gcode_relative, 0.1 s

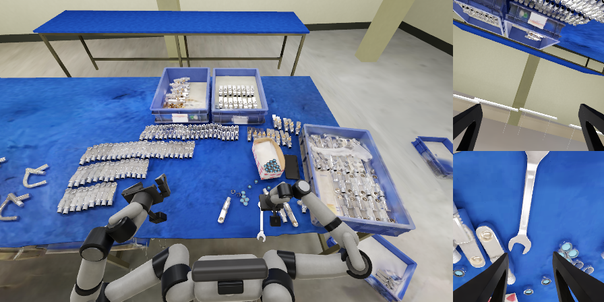R 296 -201 123, 4 8 -100, 0 100 8, 41. L 281 254 428, 93 1 -38, -14 94 -32, 89. Camera -69 18 1013, 63 -3 -77, -4 -100 2

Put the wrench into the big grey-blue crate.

T1 G91 G1 X-2.5 Y0.6 Z-3.0 A-0.6 B0.7 C0.1 S41.5
